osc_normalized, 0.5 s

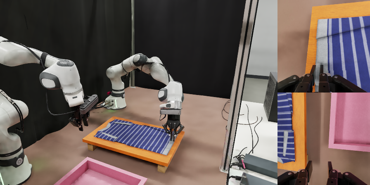R 283 -304 257, 0 21 -98, -1 -98 -21, 35. L 672 12 107, 13 -50 -86, -99 -2 -14, 11. Camera 948 -1052 768, -40 86 -32, 91 42 0

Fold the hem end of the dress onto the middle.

[0.000, 0.000, 0.000, 0.000, 0.000, 0.000, 0.23, -0.033, 0.004, 0.113, 0.001, -0.006, -0.001, 1.00]
